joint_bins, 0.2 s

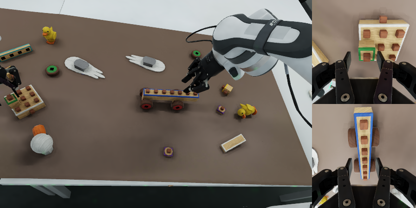R joints 4 -6 8 -134 35 128 80, 469 -209 124, -4 43 -90, -100 -2 4, 47. L joints 3 -11 -3 -144 -11 120 -31, 389 400 71, -21 -17 -96, 65 -76 0, 54. Camera 8 11 714, 52 -15 -84, -2 -99 16

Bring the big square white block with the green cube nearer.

128 128 128 128 128 128 128 138 128 129 128 127 128 130 128 156
